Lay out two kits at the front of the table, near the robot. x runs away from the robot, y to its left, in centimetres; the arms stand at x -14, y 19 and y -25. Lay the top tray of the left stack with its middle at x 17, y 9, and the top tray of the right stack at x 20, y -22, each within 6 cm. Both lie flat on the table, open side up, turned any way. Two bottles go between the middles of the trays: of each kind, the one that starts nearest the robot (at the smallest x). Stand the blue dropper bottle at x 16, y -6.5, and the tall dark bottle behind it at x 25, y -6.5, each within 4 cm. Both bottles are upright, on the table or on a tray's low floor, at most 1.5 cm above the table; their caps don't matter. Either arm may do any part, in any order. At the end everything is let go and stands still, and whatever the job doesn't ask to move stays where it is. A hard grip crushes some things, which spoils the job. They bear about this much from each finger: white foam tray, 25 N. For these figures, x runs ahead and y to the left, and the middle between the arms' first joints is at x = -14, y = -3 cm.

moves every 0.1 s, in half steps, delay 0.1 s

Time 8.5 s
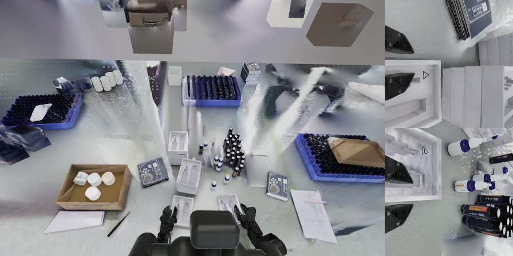C549 R586810356488558581599500515034e618740227 L478810353513557581599500484033e434745229

R500448482498500500520 L485434460
R492446485498500498520 L473418443
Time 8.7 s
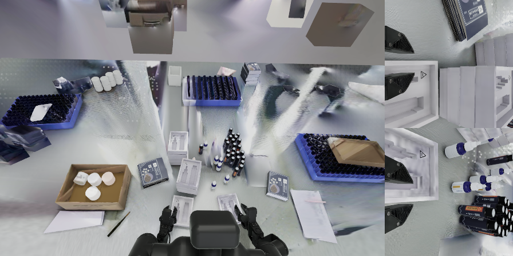C549 R586805354488558580599501514038e619738226 L478803350513557581599499484033e432740226

R465460512496500497515 L460430441
R442480536492498499505 L455448445
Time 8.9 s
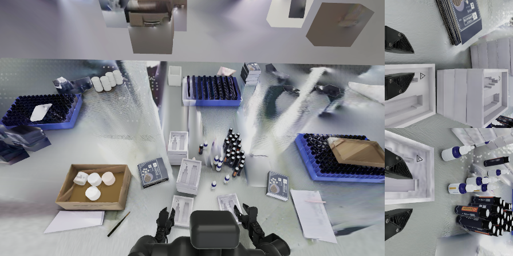C549 R584802353489561579599499514052e619738227 L474795344513556582599499484033e429732221

R412480566492496501500 L472476467
R399482579492498499500 L490496487
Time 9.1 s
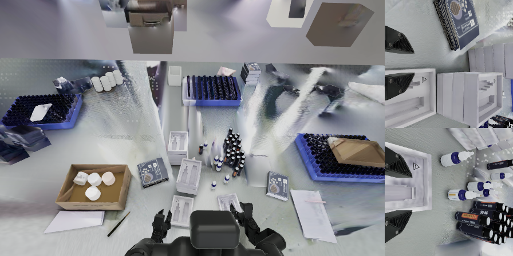C549 R579802357489563577599500514053e618743232 L471793341513557581599500484033e427727218

R390476588492496499500
R390478588492496499500
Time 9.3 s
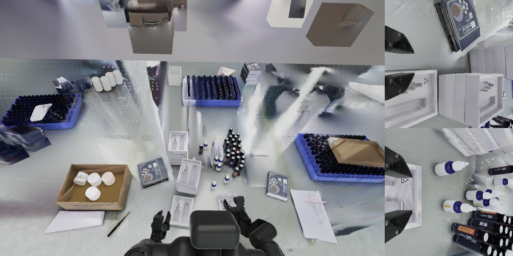C549 R569802363489567573599500515053e612753244 L470792340513557581599500485033e427725217

R409480578494498501500
R423484562496498501500 Le487496506
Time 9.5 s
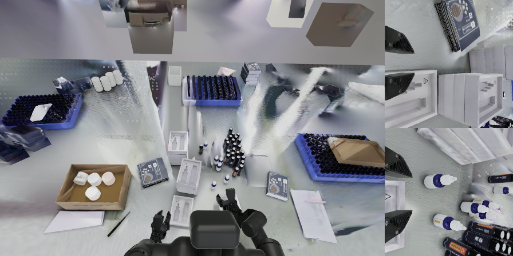C549 R556800373489570570599500516053e602761259 L470792340513557581599500485033e426725217

R462490535 Le487496506
R483494512
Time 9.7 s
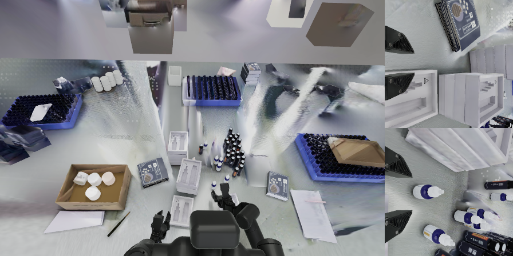C549 R551799377488571570599500517053e597764264 L470792340513557581599500484033e425725218

hold
hold
